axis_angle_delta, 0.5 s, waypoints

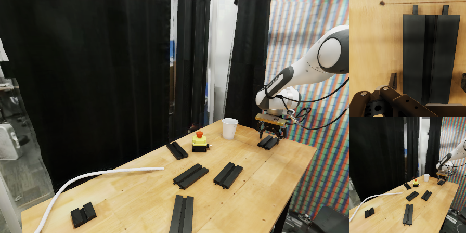R 536 -410 11, 0 0 -100, 99 14 0, 88. Camera 115 505 497, 78 -51 -35, -56 -83 -2

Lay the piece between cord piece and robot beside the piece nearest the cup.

position: -1.0 5.8 4.4; rotation: 0.51 0.46 0.72 0.8; gripper: 8.8
